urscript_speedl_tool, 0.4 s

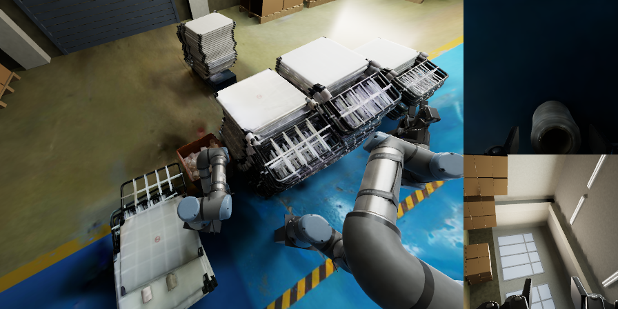R 686 476 468, 32 -32 89, -5 -94 -33, 43. L -157 1538 424, 0 100 0, -99 0 -10, 70. Camera 1587, -7 86 51, 100 8 0

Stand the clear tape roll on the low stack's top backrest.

speedl(in_tool([0.000, 0.000, 0.000, 0.00, 0.00, 0.00]), a=5) # right
rq_move(132) # right
speedl(in_tool([0.000, 0.000, -0.001, 0.00, 0.00, 0.00]), a=5) # left
rq_move(52) # left
